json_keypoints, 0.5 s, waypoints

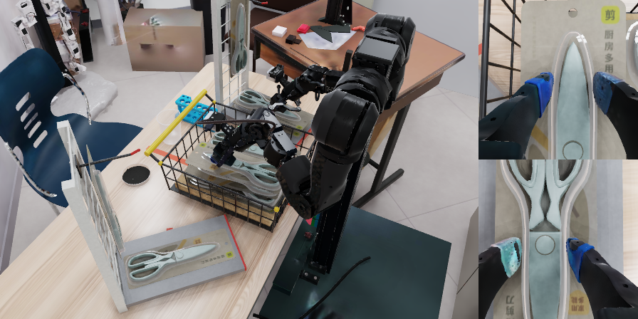R 311 -286 77, 60 -8 -80, -13 -99 0, 38. L 320 69 158, 61 3 -79, 5 -100 -1, 34. Camera -96 742 965, 32 -62 -72, -89 -46 0
{"right": {"points": [238.8, -276.7, 172.5, 314.5, -257.7, 76.9, 307.0, -315.1, 77.1]}, "left": {"points": [246.6, 64.5, 253.1, 321.4, 41.7, 158.2, 318.8, 95.6, 158.4]}}

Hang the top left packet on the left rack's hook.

{"right": {"points": [238.7, -276.7, 172.4, 312.8, -269.6, 76.8, 308.4, -303.0, 76.9]}, "left": {"points": [192.5, 177.1, 313.7, 302.3, 196.7, 266.6, 293.1, 228.6, 270.0]}}
